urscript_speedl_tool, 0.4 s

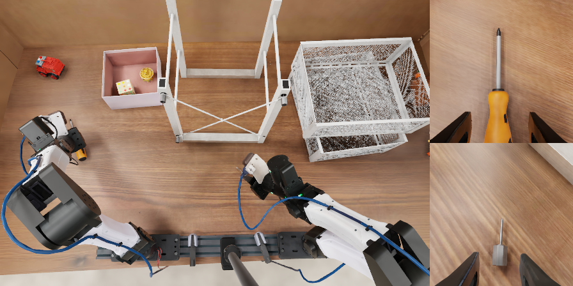R 113 856 198, -53 73 43, 62 0 78, 32. L -466 838 315, -25 81 53, 90 0 43, 44. Camera 893, 0 94 34, 100 0 0

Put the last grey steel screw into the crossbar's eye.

speedl(in_tool([-0.007, 0.000, 0.022, -0.03, -0.02, 0.03]), a=5) # right
rq_move(169) # right
speedl(in_tool([0.000, 0.000, 0.000, 0.00, 0.00, 0.00]), a=5) # left
rq_move(136) # left
